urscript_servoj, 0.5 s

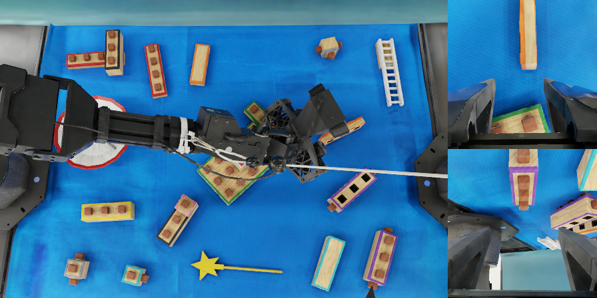R joints 53 21 5 -10 103 -14, -218 -253 117, 61 -22 -76, 37 93 2, 55. L joints 2 39 -12 40 29 -54, 83 -160 59, 33 -60 -73, -90 -44 -4, 39. Camera -174 -5 791, 30 2 -95, 2 -100 -2
servoj([0.9234, 0.3602, 0.0895, -0.1829, 1.7928, -0.2402]) # right
rq_move(54) # right
servoj([0.0267, 0.6761, -0.2022, 0.6996, 0.5028, -0.9401]) # left
rq_move(112) # left

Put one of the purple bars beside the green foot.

servoj([0.9355, 0.4701, 0.0468, -0.1859, 1.7864, -0.2473]) # right
servoj([0.0443, 0.7216, -0.2743, 0.6879, 0.4961, -0.9379]) # left
